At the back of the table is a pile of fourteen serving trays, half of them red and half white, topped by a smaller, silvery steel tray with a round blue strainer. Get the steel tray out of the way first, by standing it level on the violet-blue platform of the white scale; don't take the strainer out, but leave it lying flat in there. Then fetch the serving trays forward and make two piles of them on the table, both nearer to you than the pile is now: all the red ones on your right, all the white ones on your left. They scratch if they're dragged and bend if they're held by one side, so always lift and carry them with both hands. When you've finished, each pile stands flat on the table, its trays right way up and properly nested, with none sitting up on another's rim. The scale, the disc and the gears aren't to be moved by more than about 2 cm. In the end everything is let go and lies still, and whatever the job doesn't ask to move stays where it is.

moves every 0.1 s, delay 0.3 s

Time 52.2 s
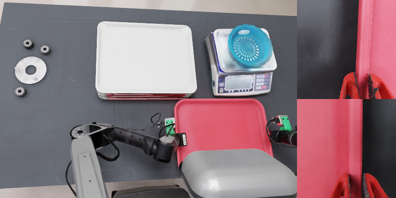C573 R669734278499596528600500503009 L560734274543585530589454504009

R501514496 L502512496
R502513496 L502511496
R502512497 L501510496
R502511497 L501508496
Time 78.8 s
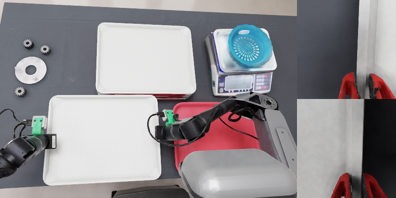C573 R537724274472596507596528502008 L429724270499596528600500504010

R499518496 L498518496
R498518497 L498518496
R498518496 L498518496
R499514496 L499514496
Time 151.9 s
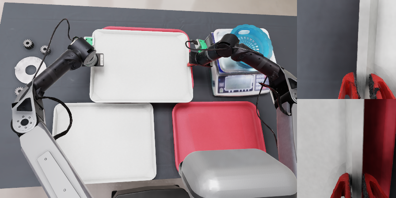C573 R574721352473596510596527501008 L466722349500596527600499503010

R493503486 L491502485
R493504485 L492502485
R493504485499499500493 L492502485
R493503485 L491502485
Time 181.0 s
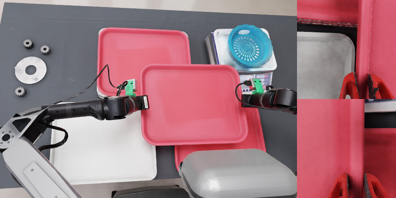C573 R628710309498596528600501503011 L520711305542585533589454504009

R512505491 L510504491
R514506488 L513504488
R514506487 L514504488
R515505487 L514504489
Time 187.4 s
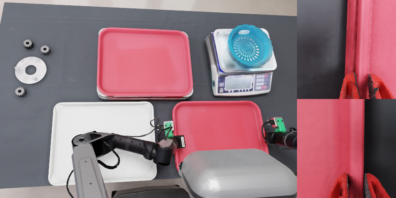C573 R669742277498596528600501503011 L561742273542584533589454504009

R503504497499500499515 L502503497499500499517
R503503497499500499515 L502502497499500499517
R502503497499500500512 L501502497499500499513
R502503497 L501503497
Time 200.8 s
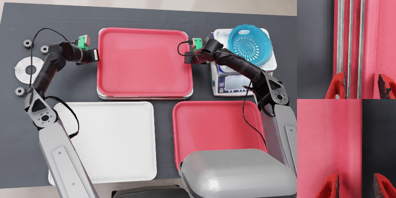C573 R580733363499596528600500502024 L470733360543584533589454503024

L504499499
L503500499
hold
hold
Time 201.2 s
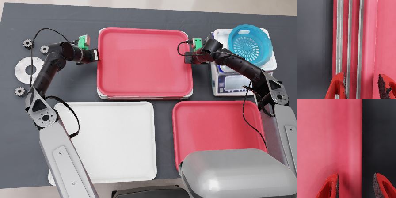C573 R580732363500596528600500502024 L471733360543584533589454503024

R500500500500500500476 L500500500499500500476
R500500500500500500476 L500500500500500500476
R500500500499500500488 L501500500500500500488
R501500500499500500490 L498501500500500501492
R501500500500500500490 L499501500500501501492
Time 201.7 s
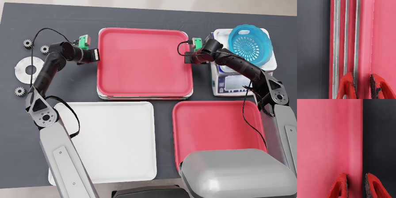C573 R580732363499596528600500502010 L472732360544584532588453503009

R501500500500500500490 L499501500500500501492
R501498500 L500498500
R500495500 L499495500
R500490500 L499491500
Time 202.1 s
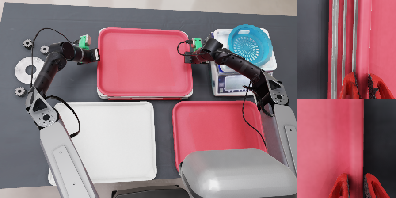C573 R580732363499596527600500502010 L472732360544584532588453503009

R499487500 L499486501
R500481501 L499482501
R499477503 L500478503
R499481504 L500482504
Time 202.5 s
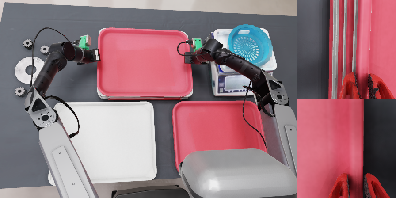C573 R579732363499596527600500502010 L472732360543585532589454503009

R499487504 L500487504
R499493503 L500492503
R499494502 L500493503
R499494503 L500493503
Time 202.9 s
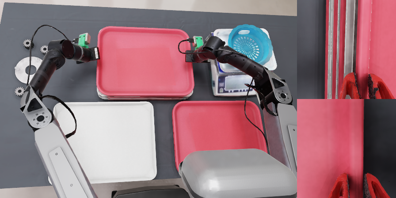C573 R579728363499596527600500502010 L471728360543585531589454503009

R500495502 L501494503
R500497501 L500495503
L500497501
L501498500
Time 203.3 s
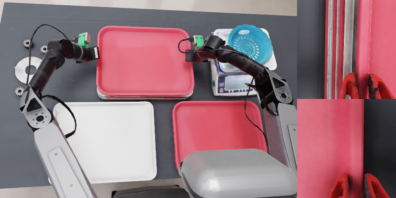C573 R579727363499596527600500502010 L471727360543585532589454503009

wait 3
R503499495 L503497496
R507498490 L506496491
R509496489 L508496488
R511495490 L508495489
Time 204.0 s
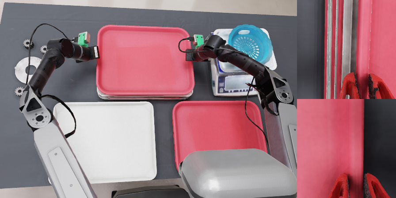C573 R579726363499596527600500502010 L471727360543585532589454503009

R511495489 L508495489
R511495489 L508494489
R511496489 L508495489
R511496490 L508495489
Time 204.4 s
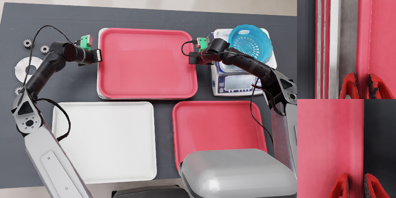C573 R583724358499596527600500502010 L475725355543585531589454503009

R509497493 L506496492
R509496493 L506496492
R510496491 L507495491
R510496489 L509495489
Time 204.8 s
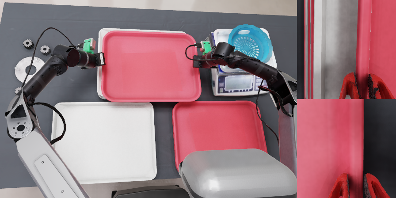C573 R586723353499596527600500502010 L478723350543585531589454503009

R511496489 L509495490
R511496490 L509495490
R511495490 L509495489
R511495490 L509495489
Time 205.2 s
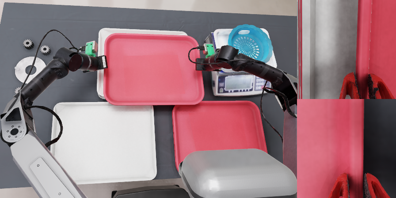C573 R589721349499596527600501502010 L481722346543585531589454503009

R511495490 L509495489
R508497494 L506497494
R508497494 L506497494
R509497491 L508496491
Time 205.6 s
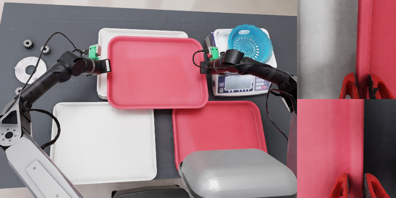C573 R592720346499596527600501503010 L484720342543585531589454504009

R510496489 L510496489
R511496489 L510496489
R511496489 L510495489
R511496489 L509495489
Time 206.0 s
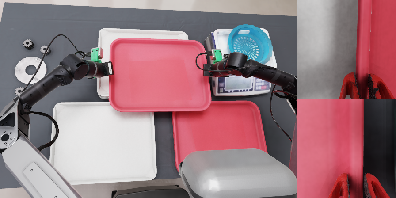C573 R595718342499596527600501503010 L487719339542585531589454503009

R511496489 L509495489
R511496489 L510496489
R508498493 L507497493
R508498493 L507497493
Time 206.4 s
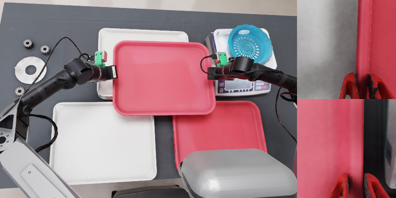C573 R599716338499596527600501503010 L491717334543585532589454503009

R509497491 L508496491
R511496489 L510496489
R511496489 L510496489
R511497489 L510496489
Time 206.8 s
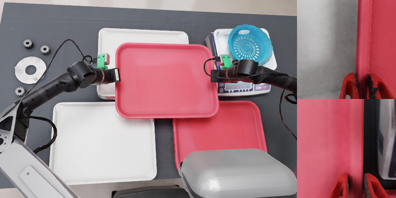C573 R601715335499596527600501503010 L493716332543585532589454503009

R511497489 L510496488
R512497489 L510496488
R512496488 L510496489
R509498492 L508497493
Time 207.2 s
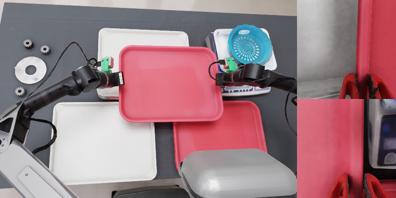C573 R606713331499596528600501503010 L498714327542585532589454503009

R509498493 L508498493
R510499491 L509498491
R512498489 L511497489
R512498488 L511497488
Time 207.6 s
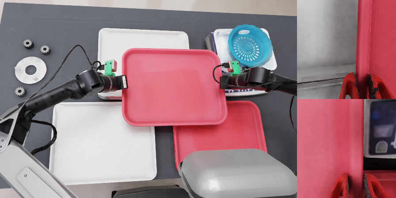C573 R608712327499596527600501503010 L500713324542585532589454504009

R509499492 L508498492
R509500492 L509499492
R511501490 L511500491
R513501488 L512501489
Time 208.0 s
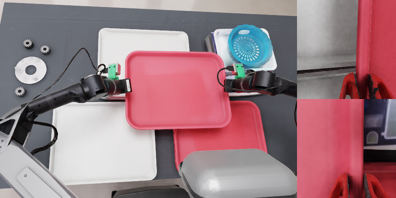C573 R612711323498596527600501503010 L504712320542585532589454504009

R513502488 L512501489
R513503488 L512502489
R513503488500500500490 L512502488
R514503488 L512502488
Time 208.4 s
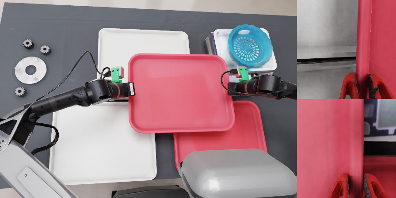C573 R615710320498596528600501503010 L507711317542585532589454504009

R514503488 L512502488
R510503492 L508502492
R510503492 L509502492
R511503491 L511502490
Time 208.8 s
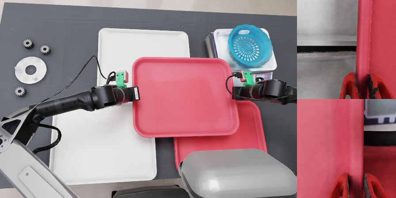C573 R620710316499596528600501503010 L512711312542585532589454503009

R514503488 L512502488
R514503488 L513502488
R514503488 L513502489
R514503488 L513502489
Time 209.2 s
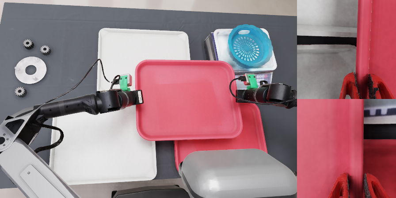C573 R623710313498596528600501503010 L515711309542585533589454504009

R514503488 L513502488
R514503488 L513502488
R510503492 L509502492
R510504492 L509503492
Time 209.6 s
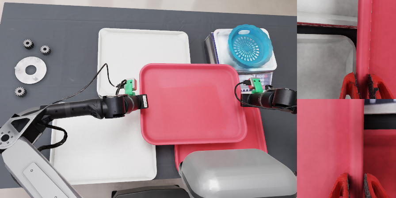C573 R627710309498596528600501503010 L519711305542585533589454503009

R512505491 L511504490
R514505488 L513504488
R515505487 L514504488
R515505488 L514504489
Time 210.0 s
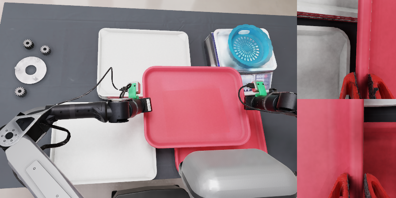C573 R631710306498596528600501503010 L523711302542585533589454504009

R514506488 L514504488500500499492
R514506488 L514504488
R514505488 L514504488
R511504490 L511503491
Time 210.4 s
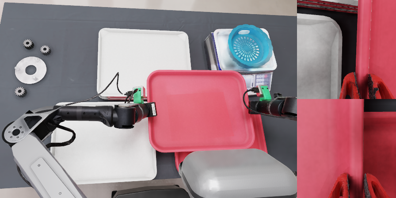C573 R636711302498596528600501503010 L528712298542584533589454504009

R511505490 L511503491
R512505490 L512503491
R515506488 L514504489
R515506488 L515504489
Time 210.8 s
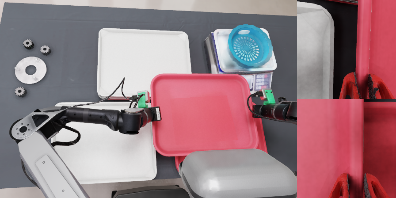C573 R639712299498596528600501503010 L531713295542584533589454504009

R515506487 L515504488
R515505487 L515503488
R515505487 L515503488
R515506488 L515504489
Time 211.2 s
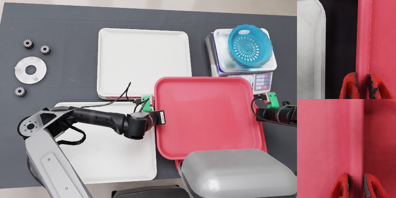C573 R643713296498596528600501503010 L535714292542584533589454504009

R511505490 L512503491
R511505490 L512503491
R512505490 L513503490
R515506488 L515504489
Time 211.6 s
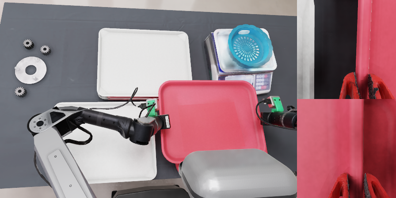C573 R648714292498596528600501503010 L540715288542584533589454504009

R515506487 L515504488
R515506487 L515504488
R515505488 L515504488
R515505487 L515504488
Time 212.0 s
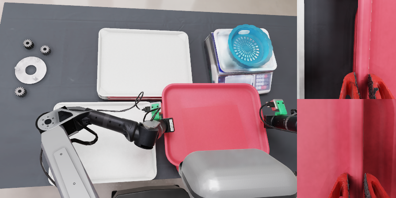C573 R652715289498596528600501503010 L544716285542584533589454504009

R515506488 L515504488
R511505490 L512503491
R511507491 L511506492
R511510492 L512508492
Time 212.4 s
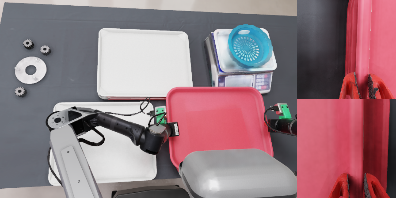C573 R656716286498596528600501503010 L549717282542584533589454504009

R512512490 L513510490
R513513490 L514511489
R513513490 L514511489
R510510492 L511508492
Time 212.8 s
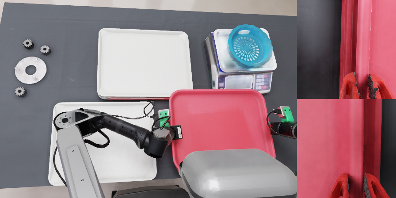C573 R660719283498596528600501503010 L552719279542584533589454504009

R508512493 L510509493
R508514494 L509512494
R509516493 L509515493
R509517492 L509515492
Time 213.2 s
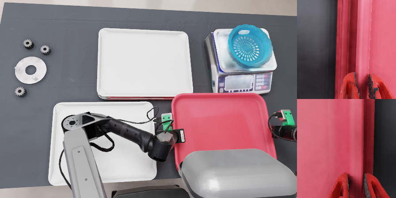C573 R663722281498596528600501503010 L555722277542584533589454504009

R508517492 L509515492
R508516493 L509514493
R508516493 L508513493
R507514493 L508511493
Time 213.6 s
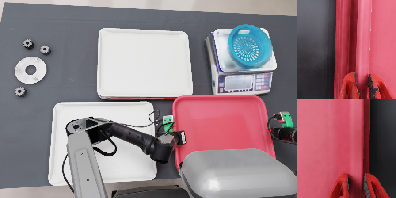C573 R666727280498596528600501503010 L558728275542584533589454504009

R506513494 L507511494
R505510495 L506508495
R504510496 L505508496
R504510497 L504508497
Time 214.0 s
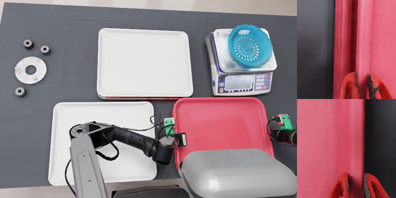C573 R667731278498596528600501503010 L559732274542584533589454504009

R504511497 L503508497
R504510497 L503508496
R504509497 L503507497
R504509497 L503507497
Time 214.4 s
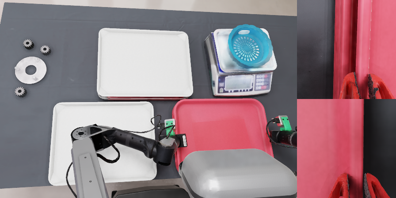C573 R668733277498596528600501503010 L560734274543584533589454503009

R503508498 L502506497
R504508498 L502506497
R504507498 L502505497
R504506498 L502504498
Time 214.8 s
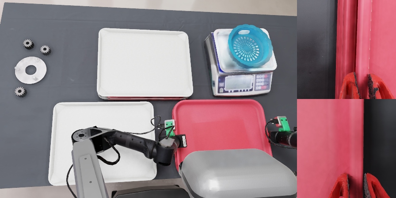C573 R669736277498596528600501503010 L561737273542584533589454504009

R503505498 L502504498
R503506498 L502504498
R503506498 L502504498
R503506498 L502504498
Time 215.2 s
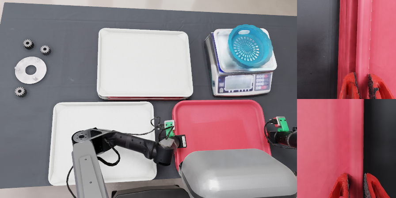C573 R669737277498596528600501503010 L561738273542584533589454504009

R503505498 L502504498
R503505498 L502504498
R503505498 L502504498
R503506499 L502503498
